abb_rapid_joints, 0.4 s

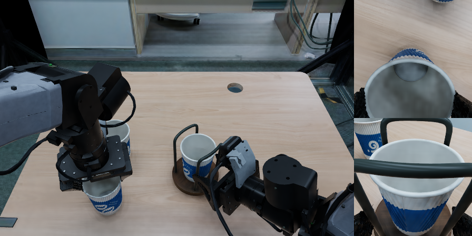R joints 54 109 28 64 8 3, 279 24 67, 68 67 -30, 70 -71 1, 71. L joints -21 79 55 -60 -5 -39, 233 235 96, 13 4 -99, 29 -96 -1, 73. Camera -55 86 554, 70 1 -71, 1 -100 0
T_ROB_R: MoveAbsJ [53.7,109.4,28.2,63.9,8.1,3.0], vmax, fine, tool0;
T_ROB_R: g_MoveTo 71.4;
T_ROB_L: MoveAbsJ [-21.5,79.2,55.2,-60.0,-5.0,-38.7], vmax, fine, tool0;
T_ROB_L: g_MoveTo 73.1;

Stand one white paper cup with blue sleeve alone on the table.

T_ROB_R: g_MoveTo 54.6;
T_ROB_L: MoveAbsJ [-21.5,79.1,55.2,-59.6,-5.5,-38.9], vmax, fine, tool0;
T_ROB_L: g_MoveTo 72.6;
